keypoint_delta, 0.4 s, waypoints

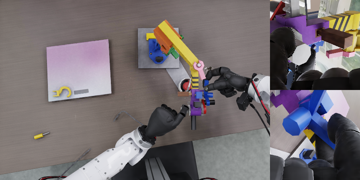R 221 908 88, -100 -2 6, 0 -94 -33, 7, tips 18 -133 189, 17 -155 186, -2 -123 118, 10 -123 107, 23 -120 99. L 164 951 6, 93 23 29, -3 -73 68, 17, tips -17 127 194, -18 153 192, -27 122 117, -12 121 111, 6 120 104. Camera 1167, 0 100 8, 100 0 0

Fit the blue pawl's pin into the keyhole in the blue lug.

R491500501501494497501508501t499501501i500499501l500500500 L500500500500513488500487512t499499500i500501500m500500500
